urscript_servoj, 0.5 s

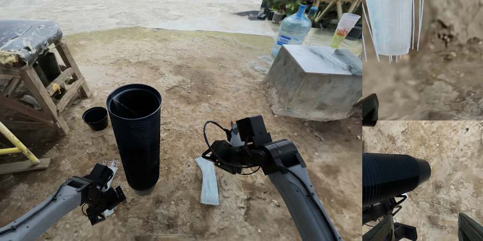R joints 17 76 95 -74 -24 40, 263 -155 337, 38 55 -74, -12 -77 -63, 59. L joints -17 72 42 -53 12 -55, 190 216 74, 6 -23 -97, 59 -77 22, 97. Camera -73 -35 861, 70 -2 -71, -1 -100 3
servoj([0.3043, 1.3196, 1.6512, -1.2865, -0.4235, 0.6999]) # right
rq_move(101) # right
servoj([-0.3016, 1.2535, 0.7331, -0.9238, 0.2058, -0.9561]) # left
rq_move(3) # left

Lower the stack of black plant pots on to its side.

servoj([0.4252, 1.2480, 1.7897, -1.2827, -0.4095, 1.0008]) # right
rq_move(103) # right
servoj([-0.3455, 1.2369, 0.6893, -0.8939, 0.3041, -1.1114]) # left
rq_move(1) # left
